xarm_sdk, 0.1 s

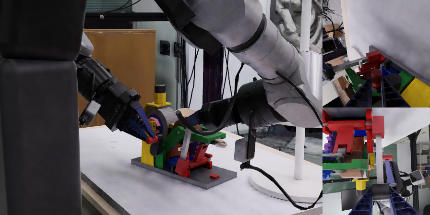R 260 -75 147, -26 87 -41, -96 -29 -1, 26. L 207 11 96, 39 -68 -62, -18 61 -77, 15. Camera -261 -909 385, 47 86 -21, 88 -48 0
right.set_servo_cartesian([259.9, -74.7, 147.2, -178.3, 65.9, -71.4])
right.set_gripper_position(211)
left.set_servo_cartesian([207.2, 11.0, 95.8, -128.8, 6.4, -155.4])
left.set_gripper_position(126)

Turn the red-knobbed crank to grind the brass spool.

right.set_servo_cartesian([259.9, -74.8, 147.2, -178.5, 65.9, -71.5])
right.set_gripper_position(0)
left.set_servo_cartesian([203.5, 22.5, 97.6, -128.8, 6.4, -155.4])
left.set_gripper_position(0)
